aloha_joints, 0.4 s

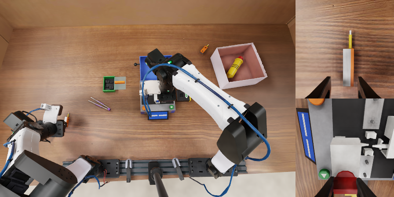R joints 36 108 90 -71 1 -56, 291 -44 124, 1 0 -100, 100 3 1, 25. L joints 52 81 36 -33 16 54, 186 415 38, 35 -1 -94, -5 -100 -1, 30. Camera 63 31 787, 31 -1 -95, -1 -100 0
[0.912, 1.407, 0.635, -0.576, 0.277, 0.950, 0.32, 0.626, 1.892, 1.573, -1.241, 0.011, -0.984, 0.27]

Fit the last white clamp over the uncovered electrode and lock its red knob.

[0.898, 1.482, 0.603, -0.497, 0.273, 0.939, 0.32, 0.619, 1.906, 1.569, -1.237, 0.006, -0.982, 0.14]
